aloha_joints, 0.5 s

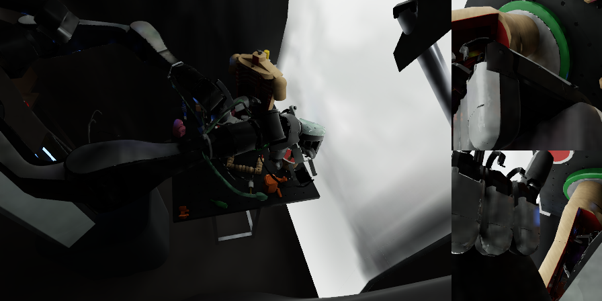R joints -4 -79 107 -143 24 67, 606 -208 120, -30 45 -84, -90 -43 9, 52, tips 49 118 76, 54 42 81, 28 80 14, 41 79 -2, 54 79 -14. L joints 7 -117 105 -152 -84 -13, 572 -11 149, 64 77 -2, -1 -2 -100, 34, tips 39 -104 74, 39 -43 77, 23 -73 15, 37 -72 0, 52 -72 -12. Camera 352 -564 630, 14 64 -76, 97 -23 -2
[0.122, -2.049, 1.837, -2.658, -1.461, -0.225, 0.34, 0.039, -0.104, 0.074, 0.039, -0.043, 0.077, 0.023, -0.073, 0.015, 0.037, -0.072, 0.000, 0.052, -0.072, -0.012, -0.078, -1.374, 1.872, -2.495, 0.424, 1.165, 0.54, 0.049, 0.118, 0.076, 0.054, 0.042, 0.081, 0.028, 0.080, 0.014, 0.041, 0.079, -0.002, 0.054, 0.079, -0.014]

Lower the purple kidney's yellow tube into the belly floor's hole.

[0.120, -2.044, 1.826, -2.672, -1.469, -0.227, 0.18, 0.039, -0.104, 0.074, 0.039, -0.043, 0.077, 0.023, -0.073, 0.015, 0.037, -0.072, 0.000, 0.053, -0.072, -0.012, -0.078, -1.374, 1.872, -2.495, 0.424, 1.165, 0.60, 0.050, 0.117, 0.076, 0.054, 0.042, 0.081, 0.028, 0.080, 0.014, 0.041, 0.079, -0.002, 0.054, 0.079, -0.014]
